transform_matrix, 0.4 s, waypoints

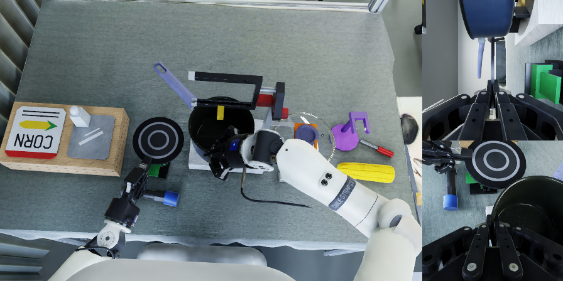R 403 -22 151, 20 55 -81, 97 -24 7, 8. L 387 136 120, 95 -32 -2, -2 1 -100, 5. Camera 122 -36 988, 36 1 -93, 4 -100 0
right matrix: 0.157 0.967 0.202 0.403 0.795 -0.245 0.555 -0.022 0.586 0.074 -0.807 0.151; gripper: 0.008
left matrix: -0.325 -0.023 0.945 0.387 -0.946 0.010 -0.325 0.136 -0.002 -1.000 -0.025 0.120; gripper: 0.005

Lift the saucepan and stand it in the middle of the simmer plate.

right matrix: 0.109 0.957 0.270 0.405 0.808 -0.243 0.537 -0.021 0.580 0.159 -0.799 0.188; gripper: 0.000
left matrix: -0.325 -0.023 0.945 0.387 -0.946 0.011 -0.325 0.136 -0.003 -1.000 -0.025 0.120; gripper: 0.000
